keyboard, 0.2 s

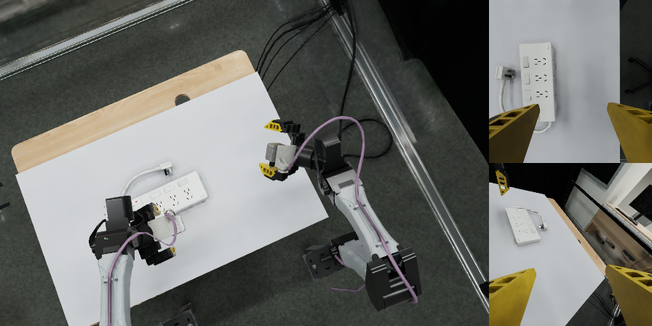R 54 1098 260, -87 39 31, 13 -43 89, 94. L -217 1169 46, 37 92 15, 41 -1 -91, 93. Camera 1295, 0 98 19, 100 0 0

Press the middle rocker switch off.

-
